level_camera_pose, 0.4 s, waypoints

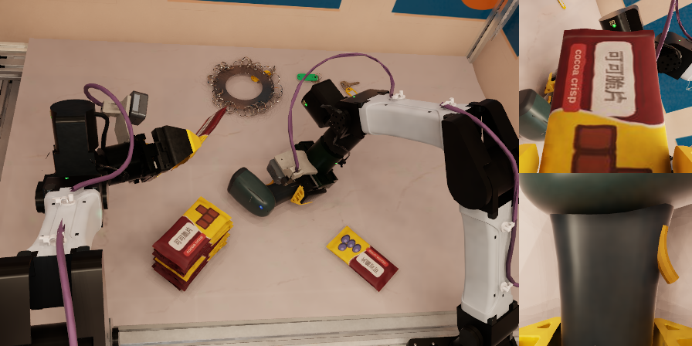R 186 862 605, -44 88 -15, -52 -11 85, 39. L -24 673 533, 84 19 51, 39 -87 -32, 65. Camera 887, 12 80 59, 99 -14 0
R546716401456588485448489585039 L494668383584519551539413468065

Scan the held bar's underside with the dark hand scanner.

R547716403458590486449490586071 L501674387589526539545432443024
